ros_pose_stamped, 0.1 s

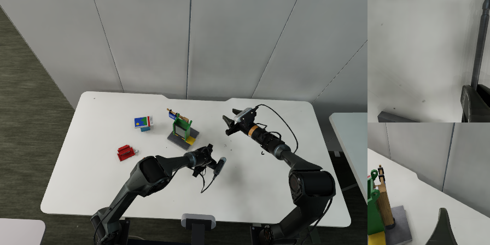R 468 -156 244, 75 59 -31, 63 -78 5, 50. L 321 -54 40, 29 -9 -95, -84 46 -29, 5. Camera -80 48 1042, 53 0 -85, 4 -100 3
right_pose: {position: {x: 0.4684, y: -0.1555, z: 0.2435}, orientation: {x: -0.757, y: -0.282, z: -0.562, w: 0.177}}
right_gripper: {position: 0.0501}
left_pose: {position: {x: 0.3214, y: -0.0537, z: 0.0402}, orientation: {x: -0.509, y: 0.847, z: -0.112, w: 0.101}}
left_gripper: {position: 0.0054}

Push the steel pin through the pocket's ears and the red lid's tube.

right_pose: {position: {x: 0.4685, y: -0.1555, z: 0.2434}, orientation: {x: -0.758, y: -0.282, z: -0.561, w: 0.178}}
right_gripper: {position: 0.0498}
left_pose: {position: {x: 0.3192, y: -0.0564, z: 0.0471}, orientation: {x: -0.507, y: 0.848, z: -0.116, w: 0.098}}
left_gripper: {position: 0.0000}
